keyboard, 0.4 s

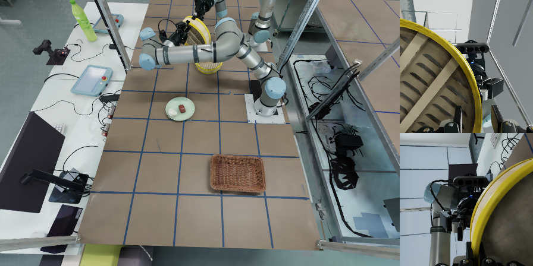R -24 617 1125, -55 21 -81, 12 98 18, 8. L -58 631 1080, 55 -21 81, -13 -98 -17, 36. Camera 1014, 2 88 48, 100 -2 0

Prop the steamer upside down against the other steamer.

R> x8 L> s1 x36
